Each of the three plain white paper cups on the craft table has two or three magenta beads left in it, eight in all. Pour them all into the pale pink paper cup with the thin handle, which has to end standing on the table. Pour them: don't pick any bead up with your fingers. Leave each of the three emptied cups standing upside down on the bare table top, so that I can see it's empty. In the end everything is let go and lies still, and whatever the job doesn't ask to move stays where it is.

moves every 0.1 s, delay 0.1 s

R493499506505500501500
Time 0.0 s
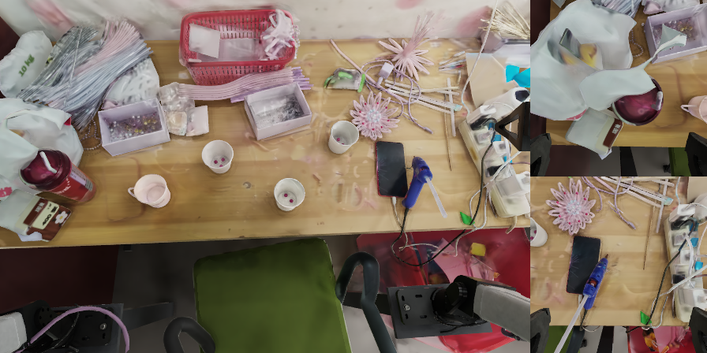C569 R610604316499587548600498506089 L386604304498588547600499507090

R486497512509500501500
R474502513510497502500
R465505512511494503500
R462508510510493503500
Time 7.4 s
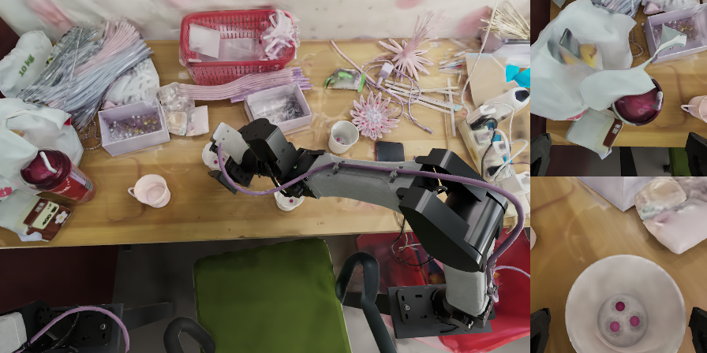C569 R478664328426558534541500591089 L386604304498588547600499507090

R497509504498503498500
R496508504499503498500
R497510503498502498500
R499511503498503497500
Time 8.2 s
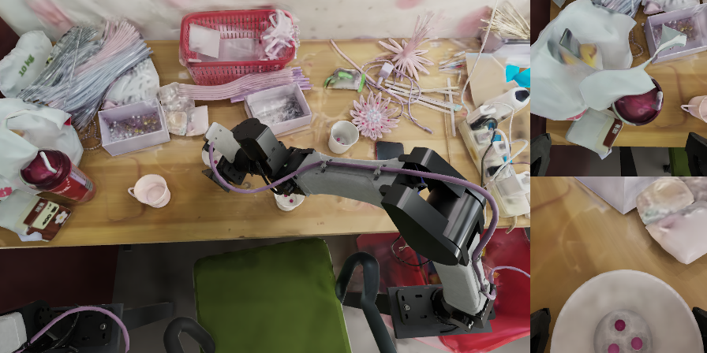C569 R474666329426558534541499591089 L386604304498588547600499507090

R504507501498503498500
R504507501498503498500
R504506501498502498500
R503505500
R502503500
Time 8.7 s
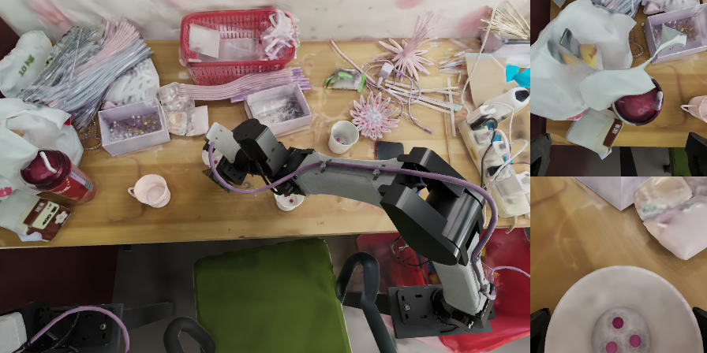C569 R475667330427559535542499591089 L386604304498588547600499507090

hold
hold
hold
hold
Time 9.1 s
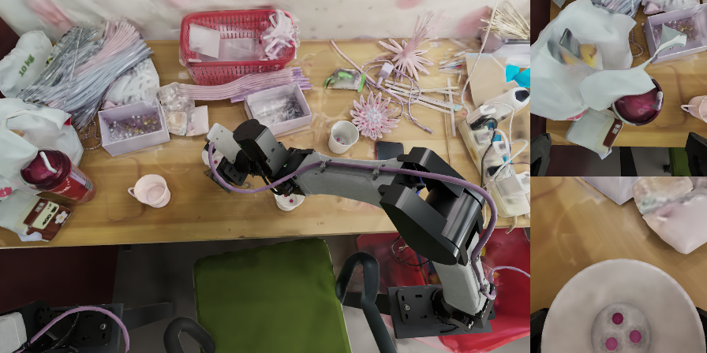C569 R475668330428560534543500590089 L386604304498588547600499507090

hold
R500499500500500500484 L502496504506498500500
R500499500500500500484 L504492509511496501500
R500496499500500500466 L514495505516496501500
R501493499499500500475 L524495501520496501500
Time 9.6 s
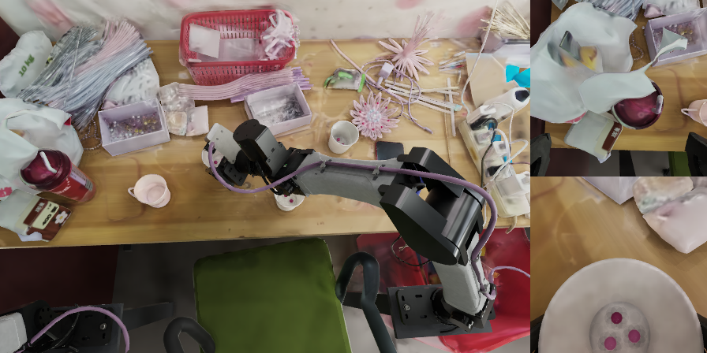C569 R475668330428560534543500590070 L387605304497587550600499508090

R501485495496499501485 L532499496522496501500
R501477490492499501492 L534499495524496500500
R502477491493499501492 L522497500519495500500
R499471487487498503492 L520496502519495499500
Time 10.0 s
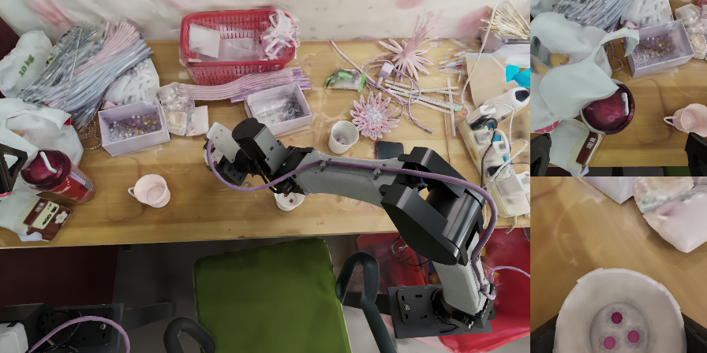C569 R475668329429562533544503590058 L400608300499577564600499503090

R496464485483497505490 L523497503520495499500
R495465487486498506490 L519500502516496499500
R493464485483498507490 L519496500517495498500
R493466483479497507490 L518493503519493497500
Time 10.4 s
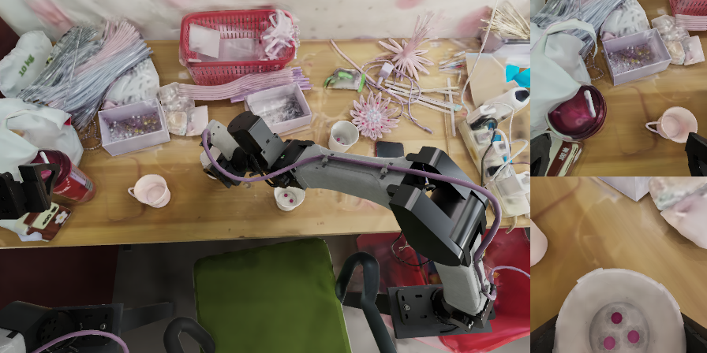C569 R474665325428565523543516589058 L409611298501568573600499500090

R490461482475497508490 L528498500520496497500
R489457483473497510490 L529497499522496496500
R492460483471498509490 L527492501524494495500
R494464482470497508490 L528490502525493494500
